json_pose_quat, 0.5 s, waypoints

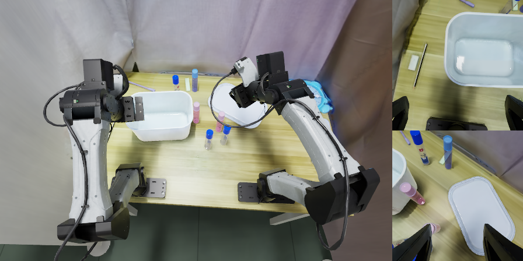R 286 -105 238, 58 36 -73, 60 -80 8, 54. L 165 254 262, 48 7 -88, 16 -99 1, 98. Camera -187 26 833, 47 1 -88, 4 -100 2
{"right": {"position": [0.286, -0.105, 0.238], "rotation": [0.080, -0.879, -0.306, -0.357], "gripper": 0.054}, "left": {"position": [0.165, 0.254, 0.262], "rotation": [0.017, -0.965, -0.078, -0.249], "gripper": 0.098}}

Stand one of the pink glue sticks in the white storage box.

{"right": {"position": [0.296, -0.019, 0.193], "rotation": [0.181, -0.713, -0.639, -0.225]}, "left": {"position": [0.162, 0.260, 0.252], "rotation": [0.009, -0.967, -0.041, -0.251]}}
